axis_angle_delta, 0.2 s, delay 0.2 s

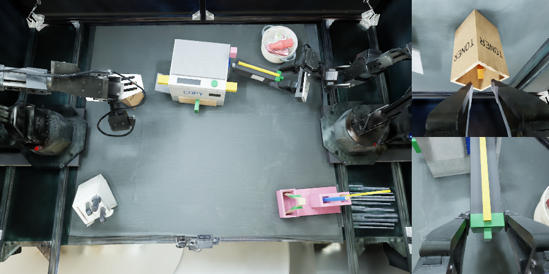R 178 -226 62, 23 87 -43, 97 -25 0, 36. L 132 238 121, 42 8 -91, -20 98 0, 23. Camera -236 -4 906, 25 0 -97, -1 -100 0

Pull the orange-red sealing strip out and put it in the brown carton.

right position: 0.0 0.0 0.0; gripper: 0.0
left position: 0.0 -0.1 0.3; rotation: -0.46 -0.01 0.89 0.3; gripper: 2.4
